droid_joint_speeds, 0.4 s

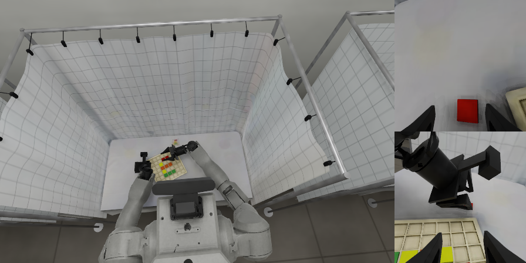R joints -18 -10 37 74 -4 10 68, 488 168 100, -20 96 -21, 96 23 14, 43. L joints -13 28 -15 -108 34 51 -47, 476 337 32, 58 42 -70, 13 -90 -42, 51. Camera 37 -30 1355, 44 -3 -90, -7 -100 0

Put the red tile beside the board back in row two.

[0.00, 0.00, 0.00, 0.00, 0.00, 0.00, 0.00, 0.51, -0.10, 0.08, 0.02, -0.18, 0.03, -0.01, 0.09, 0.43]
